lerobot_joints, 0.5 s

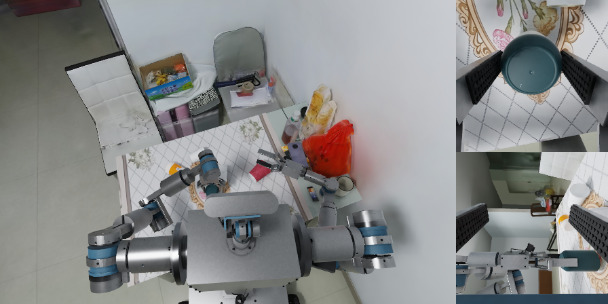R joints 99 -87 -72 -75 91 80 -5, 473 -122 227, 47 88 0, 1 0 -100, 93. L joints -118 -99 154 -98 -24 117 -73, 368 100 93, 1 0 -100, 1 -100 0, 66. Camera -146 29 1357, 50 -1 -87, -6 -100 -2
{"right_j1.pos": 99.4, "right_j2.pos": -86.5, "right_j3.pos": -72.5, "right_j4.pos": -75.5, "right_j5.pos": 91.3, "right_j6.pos": 79.9, "right_j7.pos": -5.0, "right_grip.pos": 99, "left_j1.pos": -118.3, "left_j2.pos": -98.6, "left_j3.pos": 153.9, "left_j4.pos": -98.4, "left_j5.pos": -23.6, "left_j6.pos": 116.7, "left_j7.pos": -73.3, "left_grip.pos": 71}

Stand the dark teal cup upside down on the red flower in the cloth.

{"right_j1.pos": 99.4, "right_j2.pos": -86.5, "right_j3.pos": -72.5, "right_j4.pos": -75.5, "right_j5.pos": 91.3, "right_j6.pos": 79.9, "right_j7.pos": -5.0, "right_grip.pos": 100, "left_j1.pos": -116.7, "left_j2.pos": -99.4, "left_j3.pos": 152.9, "left_j4.pos": -98.3, "left_j5.pos": -21.2, "left_j6.pos": 116.9, "left_j7.pos": -71.5, "left_grip.pos": 27}
